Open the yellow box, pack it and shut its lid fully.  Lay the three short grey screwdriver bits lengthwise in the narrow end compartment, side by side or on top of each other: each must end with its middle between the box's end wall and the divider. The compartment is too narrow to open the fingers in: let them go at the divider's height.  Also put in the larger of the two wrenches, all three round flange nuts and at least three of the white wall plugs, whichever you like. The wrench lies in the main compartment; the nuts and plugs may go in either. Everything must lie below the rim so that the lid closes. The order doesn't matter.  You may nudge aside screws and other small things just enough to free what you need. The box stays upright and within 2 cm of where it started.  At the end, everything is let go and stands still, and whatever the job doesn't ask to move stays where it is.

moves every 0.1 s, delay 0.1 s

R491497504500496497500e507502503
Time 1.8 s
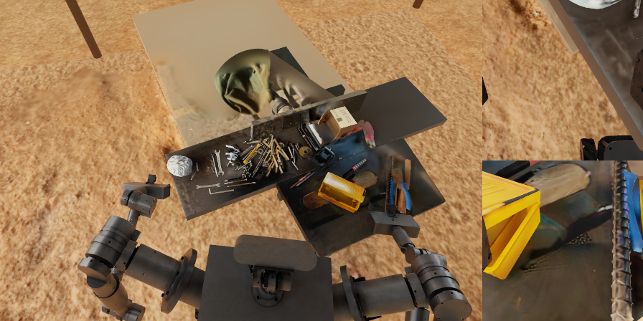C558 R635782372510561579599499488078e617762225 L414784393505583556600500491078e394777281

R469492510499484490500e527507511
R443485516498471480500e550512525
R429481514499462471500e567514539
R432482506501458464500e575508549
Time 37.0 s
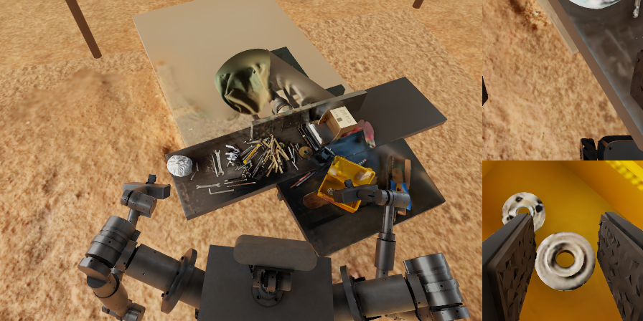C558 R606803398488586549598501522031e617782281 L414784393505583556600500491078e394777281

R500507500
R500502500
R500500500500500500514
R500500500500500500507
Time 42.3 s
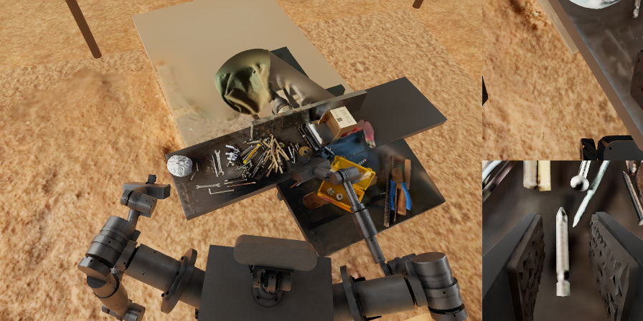C558 R561808436467570563589501545015e627777309 L414784393505583556600500491078e394777281

hold
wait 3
R500494500500500500506
R500489500
R500488500
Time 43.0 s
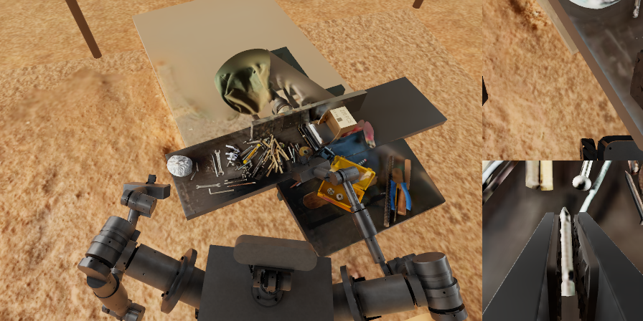C558 R560808436467570563589501546005e627777309 L414784393505583556600500491078e394777281

R499486499
R498487496
R497488495
R496490493
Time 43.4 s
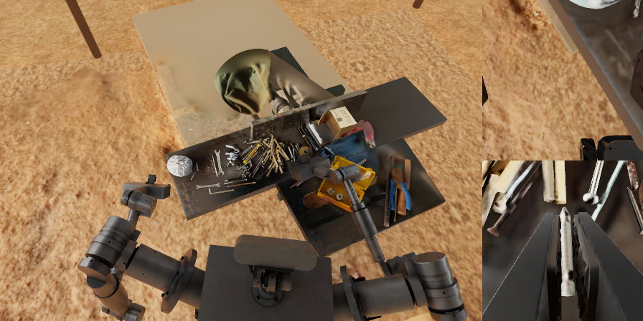C558 R559802434466571562589502546005e626777310 L414784393505583556600500491078e394777281

R495492491
R495493491
R495493490
R494492490
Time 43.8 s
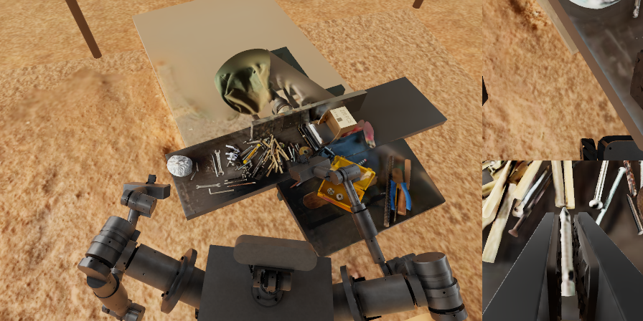C558 R558798431467570563589501546005e626777309 L414784393505583556600500491078e394777281

R494493490
R494493490
R494493490
R495493490
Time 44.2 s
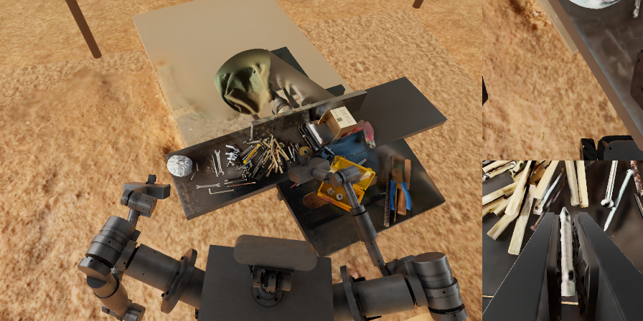C558 R555795427467570563589501546005e625778308 L414784393505583556600500491078e394777281

R495493490
R497496495
R499499499
hold
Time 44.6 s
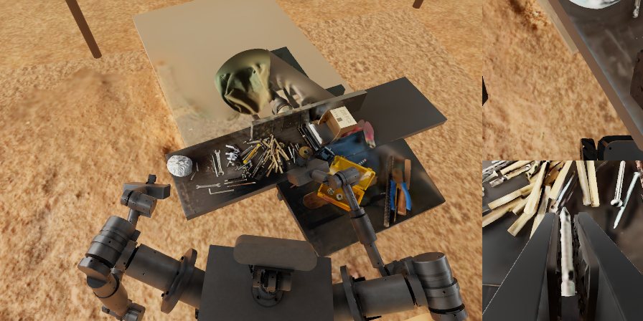C558 R554793424466570563589501546005e625778306 L414784393505583556600500491078e394777281

hold
R508500498498503499500e500500498
R532501490495511499500e501502490
R563500481492523499500e504504479
R589499469490533499500e505505472
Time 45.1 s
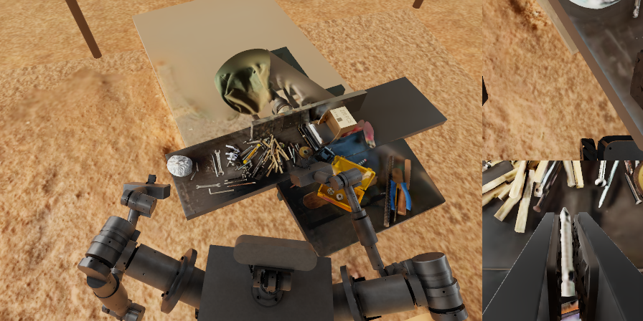C558 R562793421475574562594503535005e625779303 L414784393505583556600500491078e394777281

R606497457490540499500e505505466
R609494446491543498500e504504465
R599491441493542499500e503503468
R577493446495535499500e503501474
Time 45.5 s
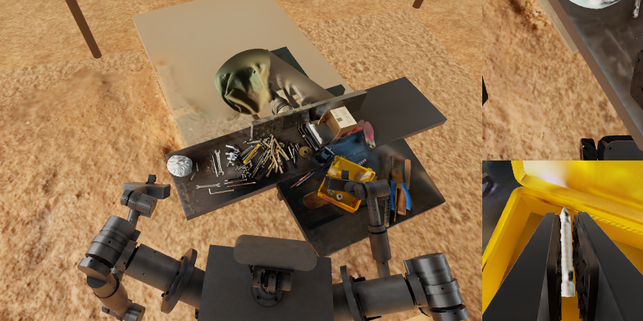C558 R606791402512582555597503475005e627780291 L414784393505583556600500491078e394777281

R547494464498522499500e502500483
R518498486500508500500e501500492
R503500497
hold
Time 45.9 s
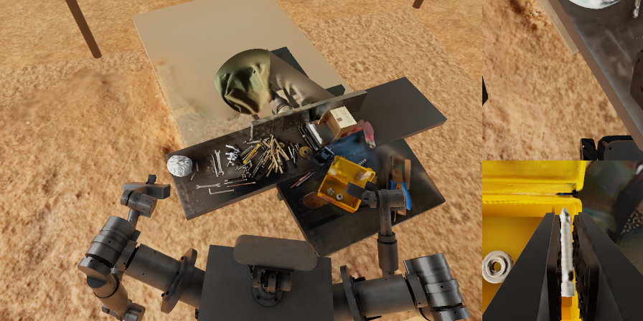C558 R623789389526584548587501450005e627781285 L414784393505583556600500491078e394777281

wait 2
R500506500
R499512500
R499514499
R499513499
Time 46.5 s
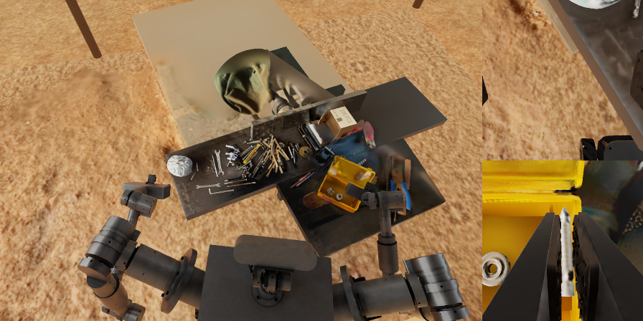C558 R623792389526584548586502450005e627781282 L414784393505583556600500491078e394777281

R500508500
R500508500
R499509500
R499509499
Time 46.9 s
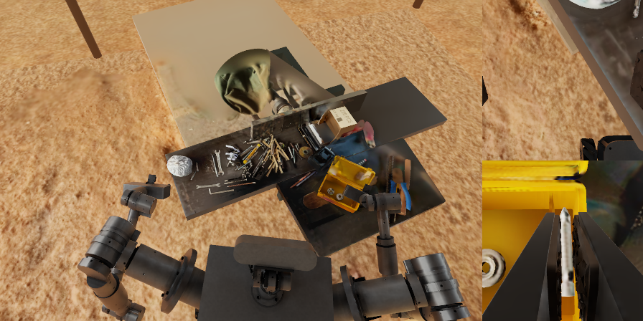C558 R623796389526584548586502450005e627781280 L414784393505583556600500491078e394777281

R500504500
hold
R500500500500500499514
R500500500500500499507
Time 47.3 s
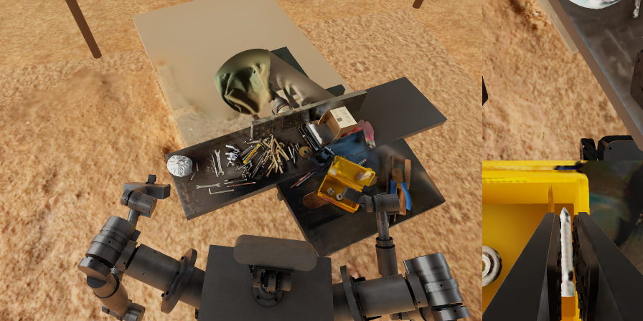C558 R623798389526584548586502450009e627781278 L414784393505583556600500491078e394777281

hold
hold
hold
hold
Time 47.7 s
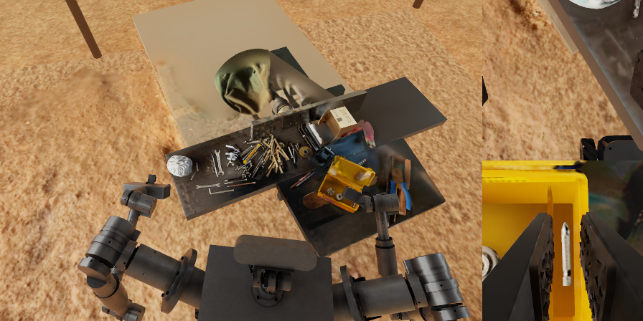C558 R623798389527584548586502450013e627781278 L414784393505583556600500491078e394777281

hold
R501495499
R502489499
R504487498
R504486498
R504486498
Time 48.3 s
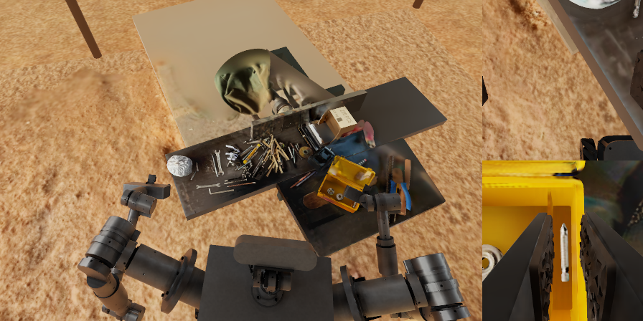C558 R623794388526584548587501450013e627781280 L414784393505583556600500491078e394777281

R504487498
R502492499
R500498500
hold
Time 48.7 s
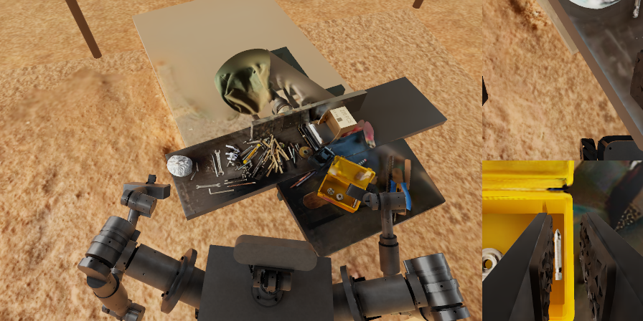C558 R624790388526584548586502450013e628781283 L414784393505583556600500491078e394777281

hold
R507503501497500501500e503499506
R526511504491501502500e513497518
R547516508485503504500e524492531
R562512510482503508500e534486543
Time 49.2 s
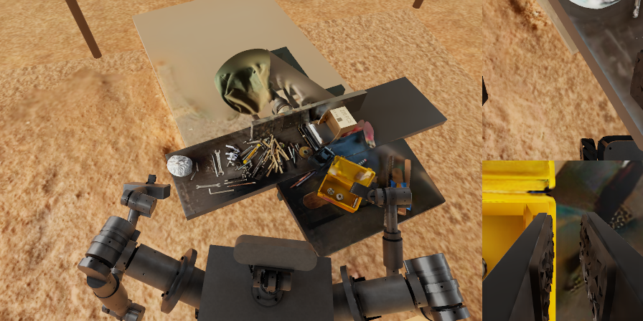C558 R631793389524589540586499449013e632779288 L414784393505583556600500491078e394777281

R565499511482502514500e539479549
R559483510485501520500e540473552
R547466511490500524500e537468549
R532459509495497524500e531468541
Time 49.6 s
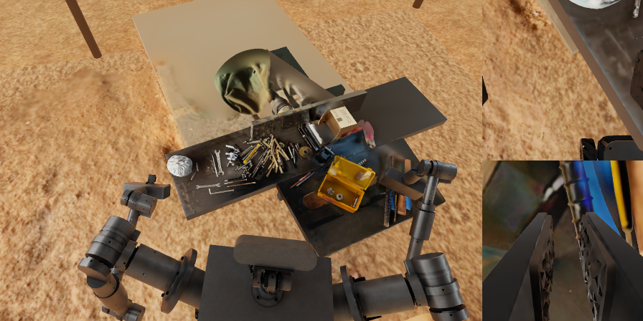C558 R656792392503599516585506448013e647771307 L414784393505583556600500491078e394777281

R522457509500496521500e525472532
R512470506501497513500e515482519
R504488502501499505500e506492508
R501497501
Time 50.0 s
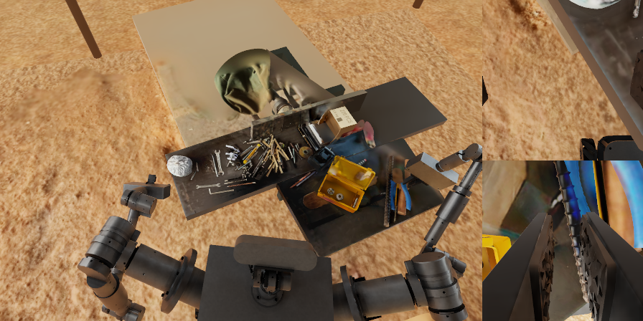C558 R665778395477596514583526451013e656761319 L414784393505583556600500491078e394777281

hold
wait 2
L507502505500501499500e500501505
L529507519501503498500e500504519
L556511535502506496500e500507537
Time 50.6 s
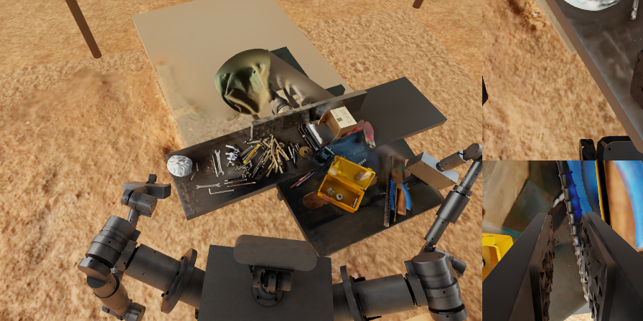C558 R665777395477596513583527451013e656761319 L417785395507583556600499490078e394777284

L580513546503509495500e502508554
L596514551503510496500e505506567
L604513550504511497500e509501576
L600511545505510499500e511494575
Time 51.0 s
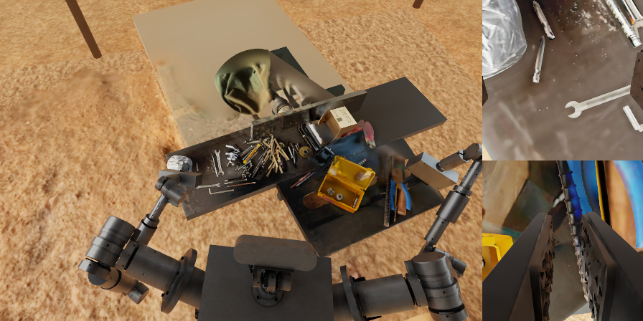C558 R665777395477596513583527451013e656761319 L451792413519580557597492479078e396779305

L592511542505508501500e514488576
L577508539506506503500e516484569
L558505533506504503500e515482556
L542502527505503503500e512484543
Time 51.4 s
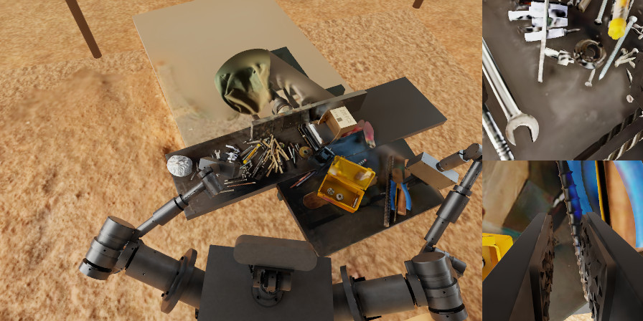C558 R665777395477596513583527451013e656761319 L487797429524576560595496468078e401775333

L522500517503502502500e508489525
L509499507e503496509
L502500501
hold
